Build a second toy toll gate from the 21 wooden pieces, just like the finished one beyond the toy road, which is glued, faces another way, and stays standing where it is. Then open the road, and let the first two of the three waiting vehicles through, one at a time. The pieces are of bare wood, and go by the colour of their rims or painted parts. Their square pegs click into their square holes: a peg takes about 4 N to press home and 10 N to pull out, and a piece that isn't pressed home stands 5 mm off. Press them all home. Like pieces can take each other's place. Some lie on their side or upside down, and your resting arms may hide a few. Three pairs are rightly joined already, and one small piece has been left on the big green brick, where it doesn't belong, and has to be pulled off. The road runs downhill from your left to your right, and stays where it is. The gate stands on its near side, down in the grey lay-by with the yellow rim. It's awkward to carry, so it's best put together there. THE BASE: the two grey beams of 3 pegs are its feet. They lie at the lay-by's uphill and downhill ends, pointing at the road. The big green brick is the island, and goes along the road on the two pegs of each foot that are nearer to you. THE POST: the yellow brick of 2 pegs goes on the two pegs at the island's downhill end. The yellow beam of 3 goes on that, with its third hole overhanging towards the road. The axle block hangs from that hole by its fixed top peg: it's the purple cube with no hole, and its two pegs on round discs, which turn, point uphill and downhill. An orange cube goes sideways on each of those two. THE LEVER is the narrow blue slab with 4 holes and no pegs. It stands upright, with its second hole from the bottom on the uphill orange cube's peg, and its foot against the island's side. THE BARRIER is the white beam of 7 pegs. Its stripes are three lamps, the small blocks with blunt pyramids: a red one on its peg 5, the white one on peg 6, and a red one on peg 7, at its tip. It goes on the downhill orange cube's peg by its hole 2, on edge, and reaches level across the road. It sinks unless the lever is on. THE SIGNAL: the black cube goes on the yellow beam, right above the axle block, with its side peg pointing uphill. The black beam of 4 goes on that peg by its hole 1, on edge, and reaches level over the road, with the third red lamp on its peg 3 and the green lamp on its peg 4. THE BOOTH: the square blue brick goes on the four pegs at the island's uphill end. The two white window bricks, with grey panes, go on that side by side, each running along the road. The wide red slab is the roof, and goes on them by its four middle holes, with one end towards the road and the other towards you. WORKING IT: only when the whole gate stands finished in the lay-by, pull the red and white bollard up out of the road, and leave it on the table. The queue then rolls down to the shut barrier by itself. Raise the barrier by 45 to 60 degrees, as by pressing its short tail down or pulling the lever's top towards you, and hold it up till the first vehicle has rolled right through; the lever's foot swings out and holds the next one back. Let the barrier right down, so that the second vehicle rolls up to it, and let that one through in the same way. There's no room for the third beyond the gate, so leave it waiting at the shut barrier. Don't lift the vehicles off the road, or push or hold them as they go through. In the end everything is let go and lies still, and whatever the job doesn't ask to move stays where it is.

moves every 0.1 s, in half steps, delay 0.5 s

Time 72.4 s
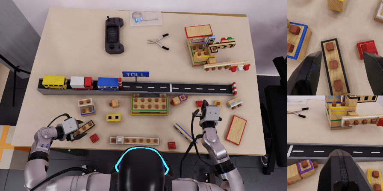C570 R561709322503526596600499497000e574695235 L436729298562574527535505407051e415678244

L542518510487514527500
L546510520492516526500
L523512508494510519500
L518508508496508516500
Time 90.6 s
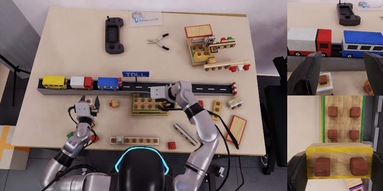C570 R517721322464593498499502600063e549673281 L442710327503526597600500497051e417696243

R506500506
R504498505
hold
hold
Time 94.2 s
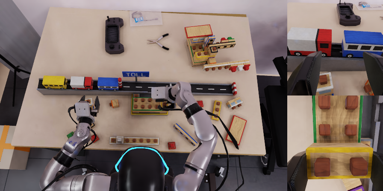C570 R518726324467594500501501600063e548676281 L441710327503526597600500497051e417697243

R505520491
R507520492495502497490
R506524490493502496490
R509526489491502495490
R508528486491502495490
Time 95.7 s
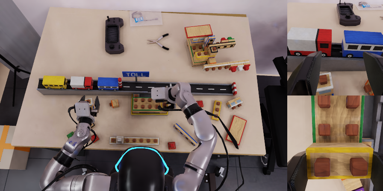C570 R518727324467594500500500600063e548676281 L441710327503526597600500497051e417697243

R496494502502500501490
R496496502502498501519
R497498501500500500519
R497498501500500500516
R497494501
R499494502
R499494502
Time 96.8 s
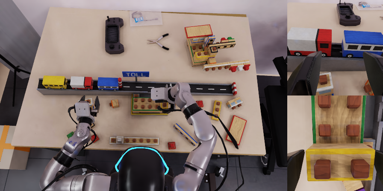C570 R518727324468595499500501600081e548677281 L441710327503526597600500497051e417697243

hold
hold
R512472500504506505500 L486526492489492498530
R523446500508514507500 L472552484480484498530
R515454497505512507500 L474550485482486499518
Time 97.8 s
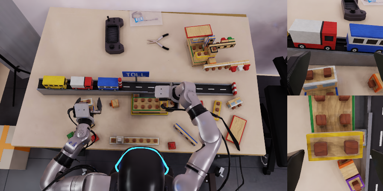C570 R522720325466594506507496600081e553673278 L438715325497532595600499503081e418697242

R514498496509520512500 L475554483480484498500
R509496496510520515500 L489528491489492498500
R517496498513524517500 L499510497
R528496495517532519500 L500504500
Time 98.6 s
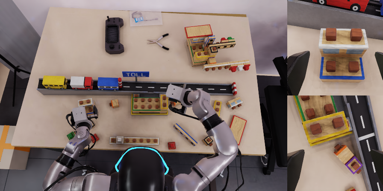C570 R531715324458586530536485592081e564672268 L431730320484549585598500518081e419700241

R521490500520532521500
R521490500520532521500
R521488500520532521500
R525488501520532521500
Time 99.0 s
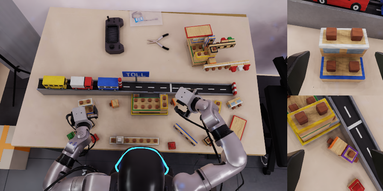C570 R537714324458577548556480580081e570673260 L431730320484550585598500519081e419700241

R525488501520532521500
R528490500520534521500
R528490500520534521500
R529492498520534521500
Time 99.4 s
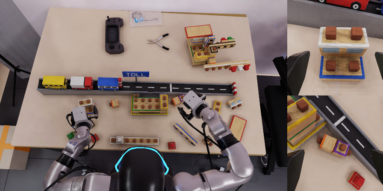C570 R543714323463566565574479564081e573672252 L431731320484550585598500519081e419700241

R532494497519534520500
R533496496519534520500
R534496497519536520500
R523498497511524513500
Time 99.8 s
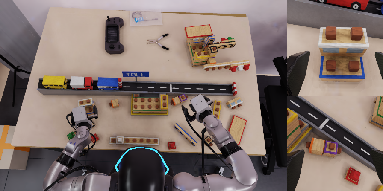C570 R548712323471553579587481545081e574671247 L431731320484550585598500519081e419700241

R521498496509522512500
R524502495508520509500
R525504493509522512500
R517504494505514507500
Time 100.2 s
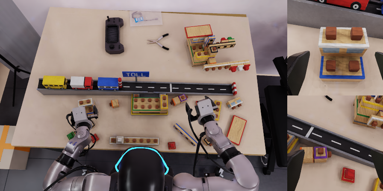C570 R554710323483540590596487524081e575670244 L431731320484550585598500519081e419700241

R513506494505514507500
R516508493505516507500
R520508493506518510500
R520506493506518510500
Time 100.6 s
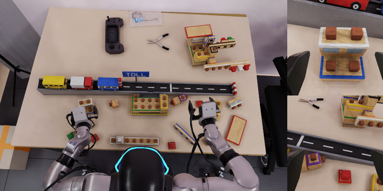C570 R558709323492533594599492511081e575671244 L431731320484550585598500519081e419700241

R513508494503512506500
R506510494501506503500
R501510494
R501510494
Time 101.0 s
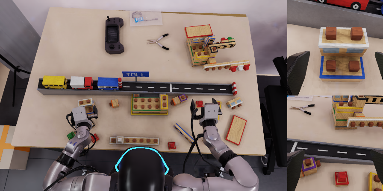C570 R560708323499528596600496502081e575672244 L431731320484550585598500519081e419700241

R501510494
R501510494
R500508496
R499504497
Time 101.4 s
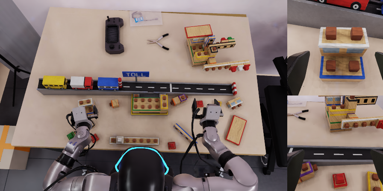C570 R561708323503525597600500497081e575673244 L431731320484550585598500519081e419700241

hold
hold
hold
hold
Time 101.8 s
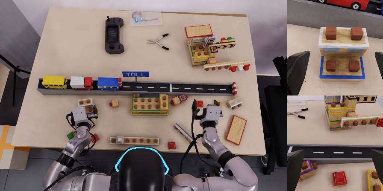C570 R562709323503526596600500497081e575673244 L431731320484550585598500519081e419700241

L498516511
L499526518
L497532521
L497528514
L496524511
L498518511
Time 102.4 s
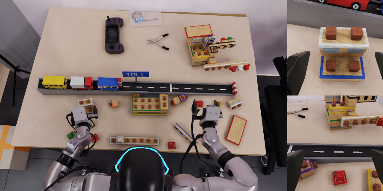C570 R561709323503526596600500497081e575673244 L431731321484550585598500519081e419701242

L498516511
L499516509
L500512507
L502510508
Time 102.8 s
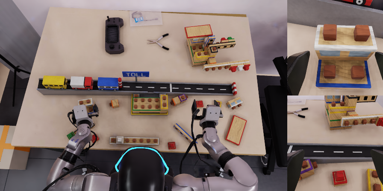C570 R561709323503526596600500497081e575673244 L430736324484551585598500519081e421703244

L502512508
L503508506
L502504504
L503500502500502500460
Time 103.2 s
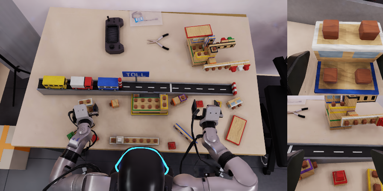C570 R561709323503526596600500497081e575673244 L429739325483551585598500519081e422705245

L503500502501502498460
L503500502501500498460
L503500502500500500460
L503500502500500500460
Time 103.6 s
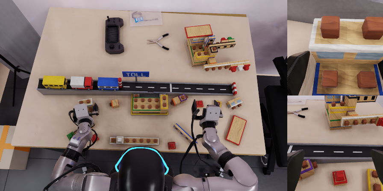C570 R561709323503526596600500497081e575673244 L429740326483551584598500519081e422706246

L503500499500500500460
hold
hold
hold
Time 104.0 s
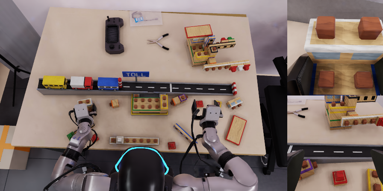C570 R561709323503526596600500497081e575673244 L429740326484551585598500519063e422706246

hold
hold
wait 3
L509472501
L521442500500502500490
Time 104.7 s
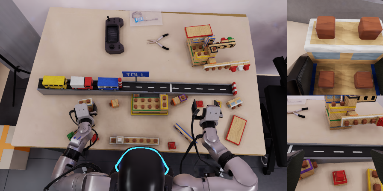C570 R561709323503526596600499497081e575673244 L430740326484551585598500519063e422705246

L546418501500504500490
L564410505503506499490
L578428505501508498490
L577450503500508500490
L569468500497506501490
L573478498497506501490
L574480499497506501490
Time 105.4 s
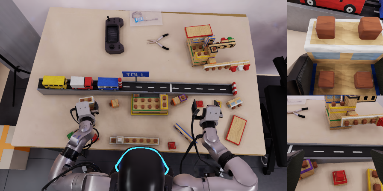C570 R561709323503526596600499497081e575673244 L437729327485551585599500517063e422703249

L572484500497508501490
L572484500497508501490
L576484500498508503490
L573484501499508502490
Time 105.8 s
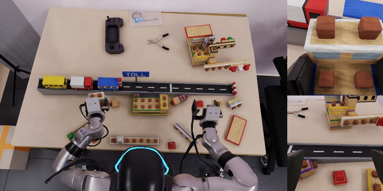C570 R561709323503526596600499497081e575673244 L450721327489550586599500513063e425704256

L572486500498506503490
L572486502498506503490
L572486502498506503490
L565498503498506503490
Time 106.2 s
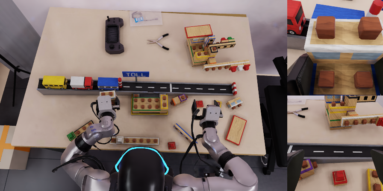C570 R561709323503526596600499497081e575673244 L463717328493550586600499509063e431706264

L561504503498506503490
L553504505
L544500504
L529500505501502503490
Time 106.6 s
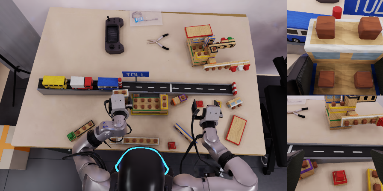C570 R561709323503526596600499497081e575673244 L477713328497550587600499504063e440708272

L521504503
L519506504
L521506503
L519508504
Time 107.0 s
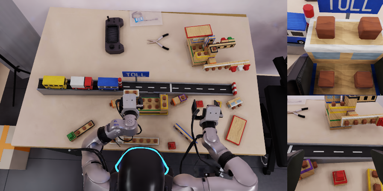C570 R561709323503526596600499497081e575673244 L486715328499551586600499501063e447708275

L519506504
L519506504502504501490
L518508501
L513504501
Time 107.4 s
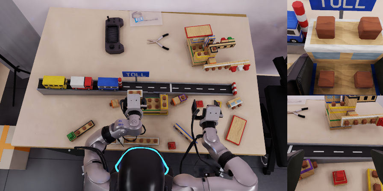C570 R561709323503526596600499497081e575673244 L489716328499552586600500501063e450709276

L511500502
L506498501
L506496501
L506496501
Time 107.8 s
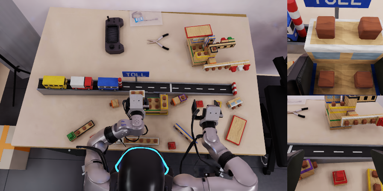C570 R561709323503526596600499497081e575673244 L491718329499552586600500501063e452709276

L506496501
L506496501
L504496500
L502496501
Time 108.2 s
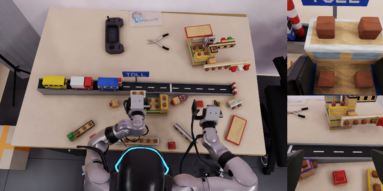C570 R561709323503526596600499497081e575673244 L492719329499552586600501500063e452709276

hold
hold
hold
hold
L501504498
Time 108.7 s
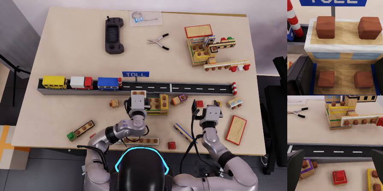C570 R561709323503526596600499497081e575673244 L492718329500551586600501500063e452709276

L500510496
L500512496
L500514496
L502512497
L502510497
L501508498
L498506499
L498506499
L499506497
